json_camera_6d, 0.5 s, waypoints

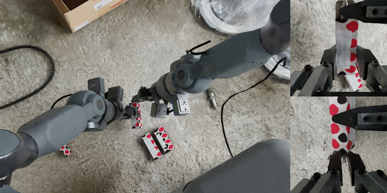R -34 13 1445, -57 23 79, -81 1 -59, 9. L -32 62 1435, 42 10 90, 90 -19 -40, 27. Camera 1476, 0 -17 -99
{"right": {"position": [-0.034, 0.013, 1.445], "rotation": [0.136, 0.974, -0.180, -0.811, 0.005, -0.586], "gripper": 0.009}, "left": {"position": [-0.032, 0.062, 1.435], "rotation": [-0.126, -0.977, 0.172, 0.898, -0.186, -0.398], "gripper": 0.027}}

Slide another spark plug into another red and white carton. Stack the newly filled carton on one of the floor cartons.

{"right": {"position": [-0.034, 0.012, 1.445], "rotation": [0.133, 0.974, -0.181, -0.811, 0.002, -0.585], "gripper": 0.024}, "left": {"position": [-0.032, 0.062, 1.435], "rotation": [-0.125, -0.977, 0.172, 0.899, -0.185, -0.398], "gripper": 0.023}}
